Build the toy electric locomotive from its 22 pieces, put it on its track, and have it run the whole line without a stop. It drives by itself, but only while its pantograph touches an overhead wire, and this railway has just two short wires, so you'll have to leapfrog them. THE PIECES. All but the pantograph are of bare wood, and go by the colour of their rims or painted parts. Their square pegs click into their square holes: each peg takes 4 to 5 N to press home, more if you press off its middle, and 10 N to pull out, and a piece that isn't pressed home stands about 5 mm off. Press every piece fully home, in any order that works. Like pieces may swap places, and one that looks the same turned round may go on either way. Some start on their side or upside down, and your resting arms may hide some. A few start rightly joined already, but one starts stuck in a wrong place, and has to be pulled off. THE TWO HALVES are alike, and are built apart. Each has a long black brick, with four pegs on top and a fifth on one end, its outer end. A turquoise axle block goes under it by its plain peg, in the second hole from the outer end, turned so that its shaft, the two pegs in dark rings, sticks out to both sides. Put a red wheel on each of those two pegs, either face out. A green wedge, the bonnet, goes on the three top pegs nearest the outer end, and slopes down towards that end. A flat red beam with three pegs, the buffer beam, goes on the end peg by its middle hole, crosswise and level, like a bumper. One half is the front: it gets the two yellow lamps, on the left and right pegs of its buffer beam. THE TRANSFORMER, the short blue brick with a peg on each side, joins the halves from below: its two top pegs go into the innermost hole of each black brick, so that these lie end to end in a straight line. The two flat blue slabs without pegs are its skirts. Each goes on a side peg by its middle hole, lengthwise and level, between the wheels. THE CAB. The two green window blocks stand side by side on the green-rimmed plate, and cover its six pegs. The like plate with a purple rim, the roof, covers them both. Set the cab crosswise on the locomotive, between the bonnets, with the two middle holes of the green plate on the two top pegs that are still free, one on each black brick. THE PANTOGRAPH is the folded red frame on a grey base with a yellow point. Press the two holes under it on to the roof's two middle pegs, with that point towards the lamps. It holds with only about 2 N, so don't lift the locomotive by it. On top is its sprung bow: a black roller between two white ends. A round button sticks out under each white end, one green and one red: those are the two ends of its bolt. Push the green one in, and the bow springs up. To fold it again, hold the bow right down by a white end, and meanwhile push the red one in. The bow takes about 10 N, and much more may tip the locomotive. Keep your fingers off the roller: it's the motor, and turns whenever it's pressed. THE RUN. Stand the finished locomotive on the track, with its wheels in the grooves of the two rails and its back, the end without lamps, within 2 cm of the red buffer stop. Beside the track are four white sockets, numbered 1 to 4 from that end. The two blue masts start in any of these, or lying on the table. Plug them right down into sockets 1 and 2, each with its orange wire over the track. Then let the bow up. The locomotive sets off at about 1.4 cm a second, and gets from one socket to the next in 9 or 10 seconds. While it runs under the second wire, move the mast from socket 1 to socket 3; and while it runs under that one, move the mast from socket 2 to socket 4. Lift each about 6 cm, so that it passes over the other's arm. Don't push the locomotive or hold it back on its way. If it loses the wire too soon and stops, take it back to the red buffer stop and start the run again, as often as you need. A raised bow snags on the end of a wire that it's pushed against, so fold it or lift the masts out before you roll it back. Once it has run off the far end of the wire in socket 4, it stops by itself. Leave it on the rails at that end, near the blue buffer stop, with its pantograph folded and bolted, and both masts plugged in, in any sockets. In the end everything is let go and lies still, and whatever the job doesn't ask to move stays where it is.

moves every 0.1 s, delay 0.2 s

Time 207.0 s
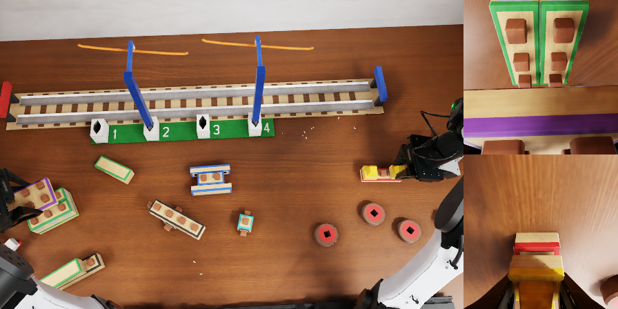C569 R598716326470596499499499400030 L395696305543587526450498587063

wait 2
R501505498500500499490
R501509496499500498490
R500513492497500498490
R500517489496499498490
R500519487495499497490
R500520484494499497490
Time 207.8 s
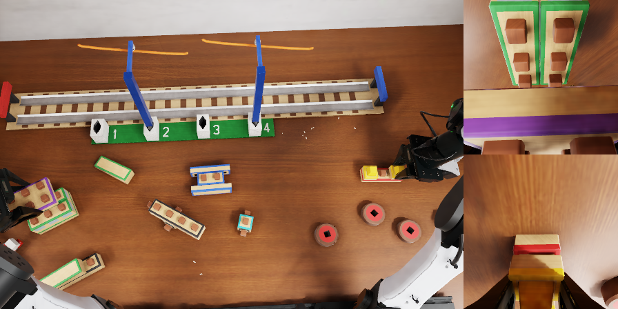C569 R598717326471596499499499400030 L395696305543587526450498587063

R500520484494499497490
R500520484494499498490
R500520484493499498490
R500520484493499498490
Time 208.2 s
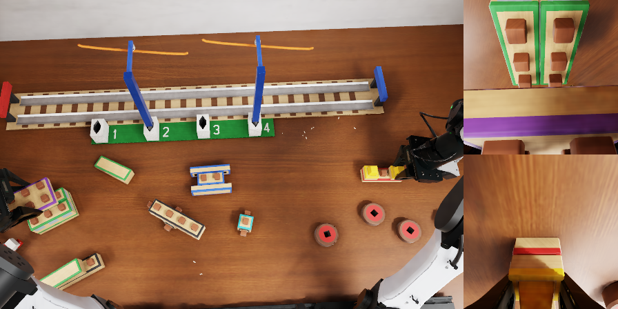C569 R598718326471596500499499400030 L395696305543587526450498587063

R499514488496500498490
R499508492498500498490
R499503495499500499490
R498499498501500499490
R499499498
R499499498
R499499498
R499499498
R499499498
R499499498
R499499498
R499499498
R499499498
R499499498
R499499498
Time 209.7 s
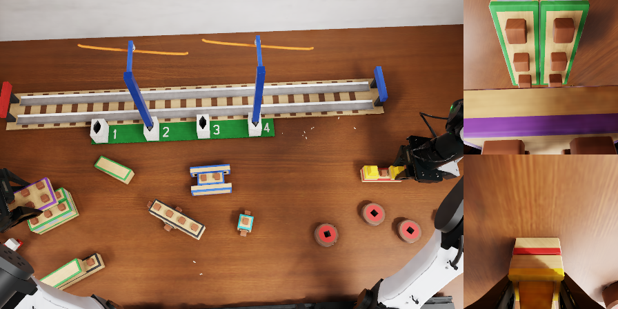C569 R598718326471596500499500400030 L395696305543587526450498587063

R499499498
R499499498
R499499498
R499499498
